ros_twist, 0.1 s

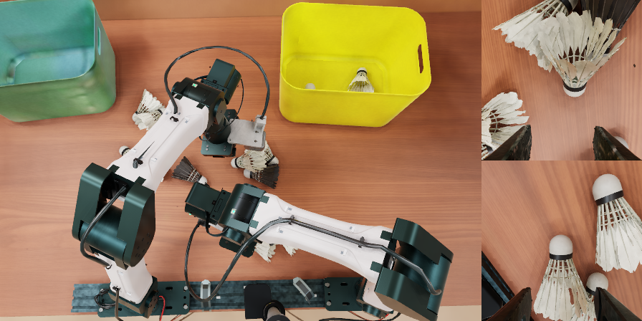R 130 24 100, 1 -1 -100, 92 -40 1, 40. L 328 54 104, 0 -22 -98, -99 13 -3, 39. Camera 23 26 908, 32 0 -95, -2 -100 -1

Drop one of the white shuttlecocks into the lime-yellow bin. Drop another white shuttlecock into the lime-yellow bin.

right_twist: {linear: {x: 0.000, y: 0.000, z: 0.000}, angular: {x: 0.00, y: 0.00, z: 0.00}}
right_gripper: {position: 0.040}
left_twist: {linear: {x: -0.004, y: 0.003, z: 0.003}, angular: {x: 0.01, y: 0.00, z: 0.03}}
left_gripper: {position: 0.040}
